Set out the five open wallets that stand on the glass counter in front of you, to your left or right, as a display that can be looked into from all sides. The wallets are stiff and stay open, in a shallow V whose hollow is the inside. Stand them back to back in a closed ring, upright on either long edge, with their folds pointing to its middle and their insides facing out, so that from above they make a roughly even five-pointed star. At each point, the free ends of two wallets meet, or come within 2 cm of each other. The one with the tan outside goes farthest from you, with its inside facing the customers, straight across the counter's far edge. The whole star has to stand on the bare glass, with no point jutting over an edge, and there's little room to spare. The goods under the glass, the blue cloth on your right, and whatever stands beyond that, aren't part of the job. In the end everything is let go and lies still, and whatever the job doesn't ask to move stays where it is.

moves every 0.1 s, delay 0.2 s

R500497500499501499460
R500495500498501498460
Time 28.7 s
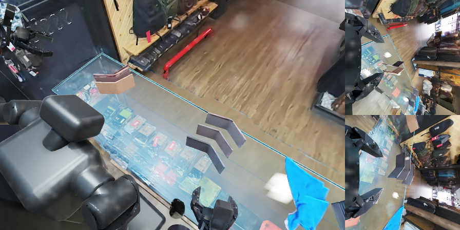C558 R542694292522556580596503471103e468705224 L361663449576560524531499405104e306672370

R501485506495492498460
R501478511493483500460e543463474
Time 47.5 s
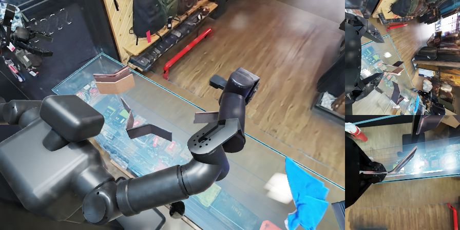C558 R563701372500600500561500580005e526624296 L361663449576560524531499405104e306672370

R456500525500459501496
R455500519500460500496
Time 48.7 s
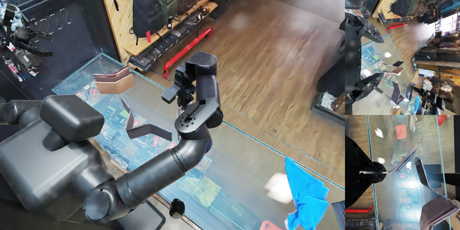C558 R514704389500600499424501566005e519629315 L361663449576560524531499405104e306672370

hold
hold
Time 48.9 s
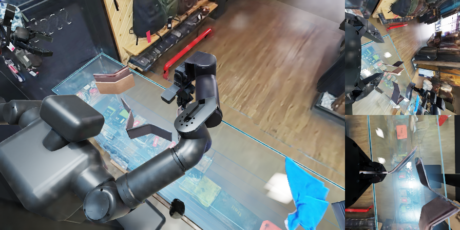C558 R514704389500600499424501565005e518629315 L361663449576560524531499405104e306672370

R496499502
R493499503
R488501505501500501496
R485503506
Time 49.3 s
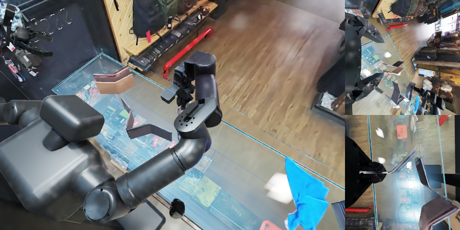C558 R513704389500600499424501565005e518629315 L361663449576560524531499405104e306672370

R487509505
R490513504
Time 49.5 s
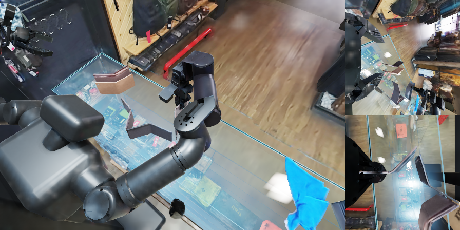C558 R511704391499600500424500565005e518629316 L361663449576560524531499405104e306672370

R495511501
R498507499
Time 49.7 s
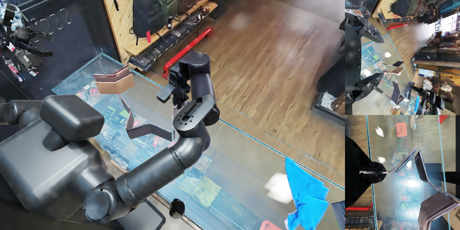C558 R508706392500600500424499565005e517630316 L361663449576560524531499405104e306672370

R500504499500501500522
R500503499499501500522
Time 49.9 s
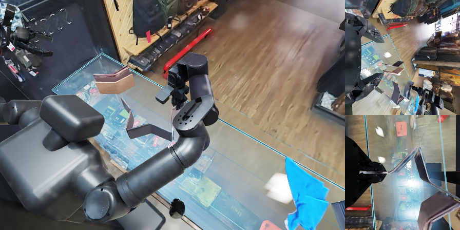C558 R507708392499600500424499565005e517630317 L361663449576560524531499405104e306672370

R501502499499500500517e502506499
R501501499500500500507e503506499
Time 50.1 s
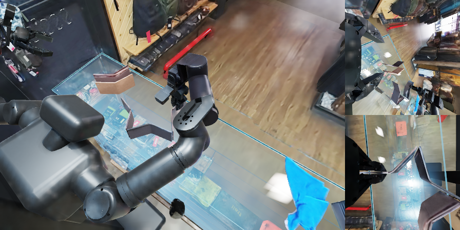C558 R507708392499600500424499565013e517631317 L361663449576560524531499405104e306672370

hold
hold
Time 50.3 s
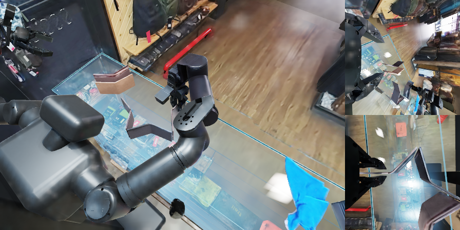C558 R507709392500600500424500565024e517631317 L361663449576560524531499405104e306672370

hold
hold
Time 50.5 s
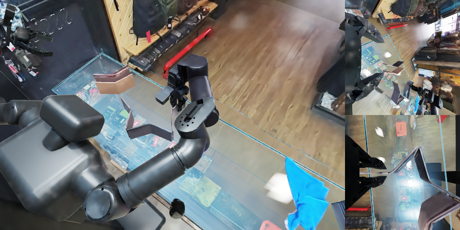C558 R507709392499600500424500565025e518632316 L361663449576560524531499405104e306672370

R500495500 L502500499501499500460
R500489500 L504500499502499501460
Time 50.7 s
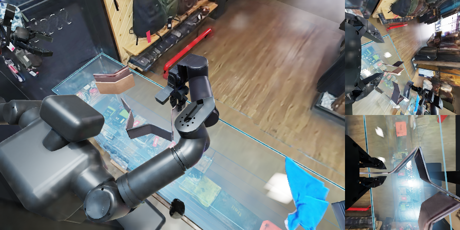C558 R507709392499600500424500565025e518632316 L361663449576560524531499405104e306672370

R501475500 L515501494501501500460
R501465500 L525503490500504500460e498497498
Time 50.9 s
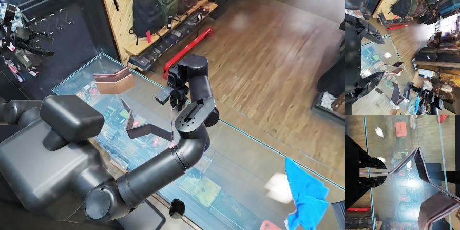C558 R507708392499600500424500565025e518631316 L362663449576560526532500405091e306672370

R507460490 L536510486500507500460e499498498
R513460480 L540517484500507502469
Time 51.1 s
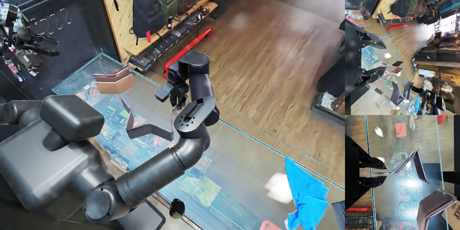C558 R507703391499600499424500565025e518629316 L366663447576559525531500405062e306673370

R522460467 L543523482499508505482
R525461458 L544525482498508507493
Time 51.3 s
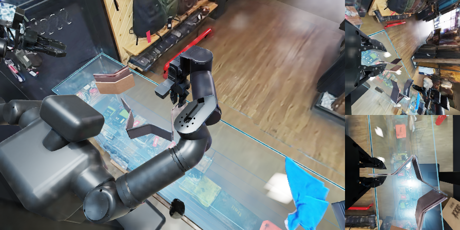C558 R509695388499600499424500565025e519626313 L373665445577560521526501404038e306672370

R529472453 L545526482498508511500
R528484453e510484456 L545526481498509514500
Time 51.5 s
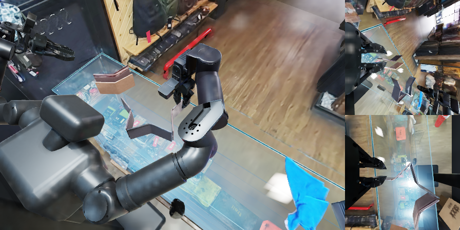C558 R513687381499600500424499565025e521622306 L382670441576563517521500402027e307673372

R527494452e508488457 L546526481498509516500
R529497452 L545526482499509517500
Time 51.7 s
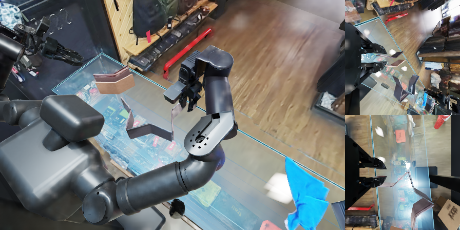C558 R519682372499600500424499565025e525620296 L391676438571569512517500401026e308670376

R527499454 L543524483500510517500
R525500457 L540523484500509517500
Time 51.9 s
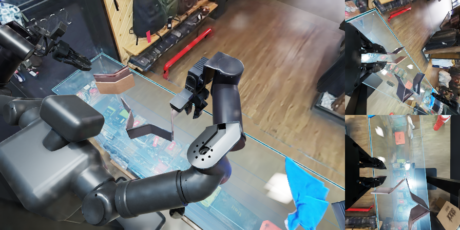C558 R524681362499600500424499565025e526618288 L400682434563577507511500401026e311665384

R517500471e500495477 L529519489501507514500
R510500484e497491488 L518513495501506512500
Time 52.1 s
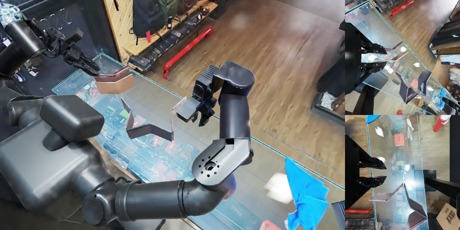C558 R529681353499600500424499565025e528618280 L408688430554584502505499400026e315658393

R505498492 L509508498500504507500
R502499497 L503505500501502504500
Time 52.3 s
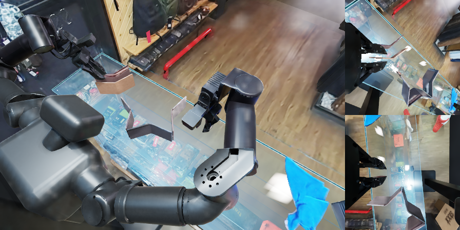C558 R532681348499600500424499565025e528618276 L414691428546589500500500400026e320650399

L501503500
Re498496501
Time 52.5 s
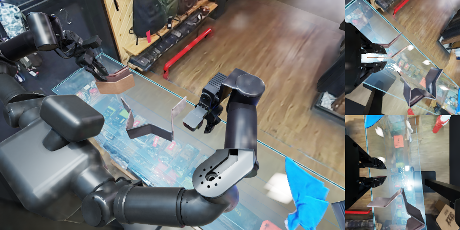C558 R533681347499600500424499565025e528617275 L415693428542591499498500400026e322646401

Re498496501
hold
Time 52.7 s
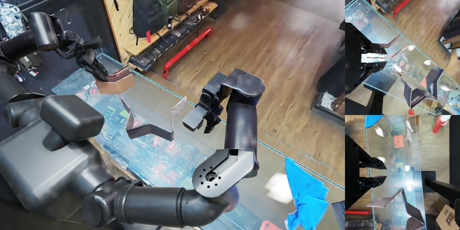C558 R533681347499600500424499565025e528617275 L415693428541591500497501400026e322645402

hold
hold
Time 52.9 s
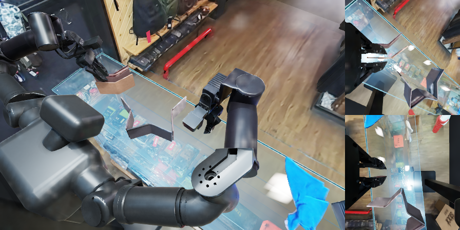C558 R533681347499600500424499565025e527616275 L415693428541591500497501400026e323645402

L499506500
L499512500
L499529499
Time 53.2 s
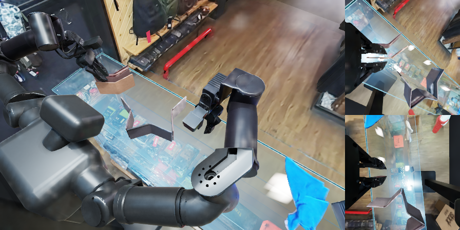C558 R533681347499600500424499565025e527616275 L415693428541591500497501400026e322645402

L499542499
L498535496
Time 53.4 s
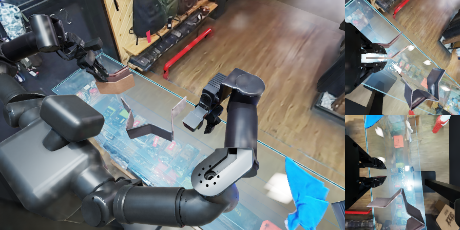C558 R533681347499600500424499565025e527616275 L415697429541591500497502400026e322647401

L498522496
L499509499499500500474
